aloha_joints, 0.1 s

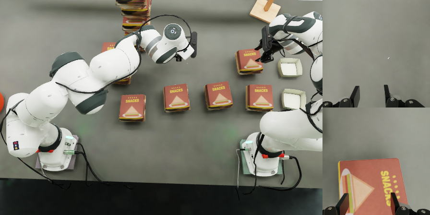R joints -18 1 11 -144 35 143 -124, 473 -519 147, 9 34 -93, 100 -2 9, 64. L joints -76 47 27 -85 -14 146 42, 491 -107 130, 32 -17 -93, -95 0 -33, 40. Camera -222 -20 1242, 33 1 -94, 3 -100 0
[-1.322, 0.822, 0.471, -1.484, -0.240, 2.553, 0.735, 0.45, -0.312, 0.009, 0.184, -2.512, 0.607, 2.490, -2.167, 0.72]

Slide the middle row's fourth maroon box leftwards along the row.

[-1.287, 0.864, 0.450, -1.421, -0.260, 2.540, 0.743, 0.44, -0.356, 0.106, 0.142, -2.428, 0.580, 2.476, -2.257, 0.72]
